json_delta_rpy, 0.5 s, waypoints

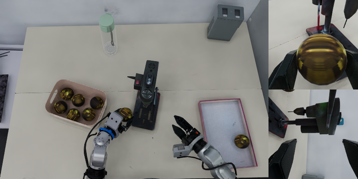R 296 -93 203, 74 64 -20, 22 5 97, 68. L 358 93 92, 78 -52 -34, -54 -84 3, 57. Camera 55 58 1079, 39 0 -92, 3 -100 1

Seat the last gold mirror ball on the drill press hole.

{"right": {"position": {"x": 24.2, "y": -124.7, "z": -44.0}, "rotation": {"roll": 21.0, "pitch": 23.5, "yaw": -15.5}}, "left": {"position": {"x": 34.6, "y": 113.2, "z": 63.4}, "rotation": {"roll": -5.4, "pitch": 0.3, "yaw": 35.7}, "grip": 0.61}}
